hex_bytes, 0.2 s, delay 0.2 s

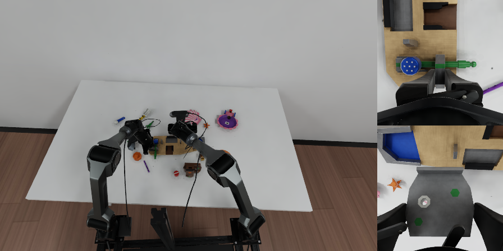R -3 928 628, 8 81 58, -100 10 1, 95. L -176 1009 552, 25 97 3, 3 2 -100, 14. Camera 1053, 2 82 57, 100 -3 0

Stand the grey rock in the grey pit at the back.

8008008008008008007528068018027FF7FF80AFFF
